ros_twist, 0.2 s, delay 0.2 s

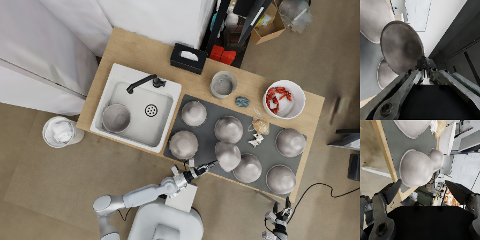R 492 -504 108, 83 -11 -54, 54 -6 84, 101. L 588 -93 180, 69 -70 17, -12 12 98, 6. Camera 649 139 1324, 8 2 -100, 29 -96 1

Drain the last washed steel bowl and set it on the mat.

right_twist: {linear: {x: 0.000, y: 0.000, z: 0.000}, angular: {x: 0.00, y: 0.00, z: 0.00}}
right_gripper: {position: 0.101}
left_twist: {linear: {x: 0.001, y: 0.007, z: -0.049}, angular: {x: 0.00, y: -0.01, z: 0.01}}
left_gripper: {position: 0.000}
